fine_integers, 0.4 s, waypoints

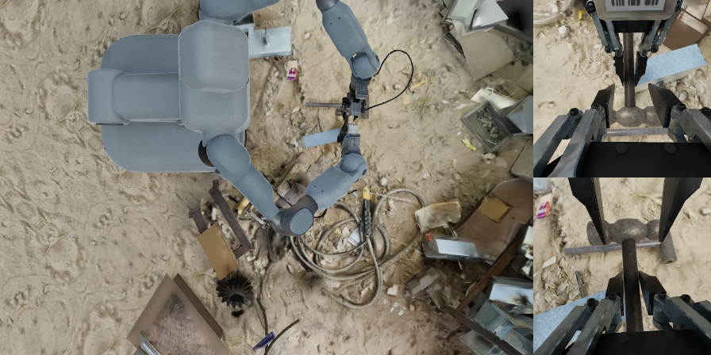R 477 -104 166, 5 57 -82, 100 -9 0, 20. L 480 -78 223, -6 -58 -81, -100 9 1, 41. Camera 162 -244 2022, -2 -4 -100, 100 -2 -2
47707,-10388,16577,-19659,-17987,-6114,1986,47997,-7818,22288,17726,-19237,5613,4080

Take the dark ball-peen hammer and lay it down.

47762,-10245,16703,-19649,-17954,-6169,384,47953,-8088,19883,17707,-19248,5628,4206
